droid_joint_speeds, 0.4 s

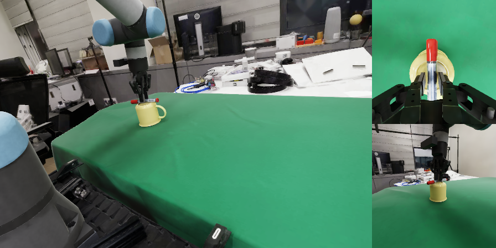R joints -169 -70 106 -125 -84 -97, 519 262 115, -3 9 -99, 95 30 0, 23. Camera -12 -392 314, 70 60 -39, 59 -79 -17

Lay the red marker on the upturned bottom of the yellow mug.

[0.00, -0.04, -0.03, 0.08, 0.00, 0.00, 0.06]
